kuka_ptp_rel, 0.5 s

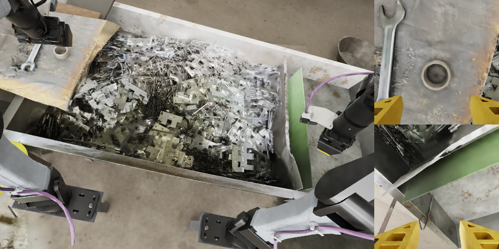R joints -29 103 94 -80 12 -91, 276 -441 263, -9 -20 -98, 89 -46 1, 33. L joints 18 98 85 -52 1 4, 391 375 267, 40 12 -91, 24 -97 -2, 58. Camera 0 5 752, 43 -8 -90, 17 -97 17

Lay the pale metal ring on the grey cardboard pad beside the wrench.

R: GRIP(33.8)
L: PTP_REL {A1 0.23, A2 -6.23, A3 2.99, A4 -5.41, A5 0.30, A6 0.14}
L: GRIP(58.4)
